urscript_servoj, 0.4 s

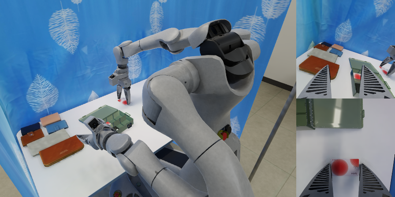R joints 19 0 -126 -37 41 -23 65, 614 -56 14, 0 4 -100, 99 10 0, 87. L joints 143 2 -23 -162 -41 24 3, 350 298 159, 92 0 -40, 13 -95 29, 94. Camera -309 504 756, 63 -53 -56, -64 -77 0
servoj([0.3281, -0.0061, -2.1974, -0.6429, 0.7230, -0.3947, 1.1372]) # right
rq_move(70) # right
servoj([2.4934, 0.0392, -0.4016, -2.8331, -0.7134, 0.4263, 0.0560]) # left
rq_move(55) # left

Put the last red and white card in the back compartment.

servoj([0.3240, 0.0014, -2.1982, -0.6212, 0.7194, -0.3904, 1.1490]) # right
rq_move(94) # right
rq_move(53) # left
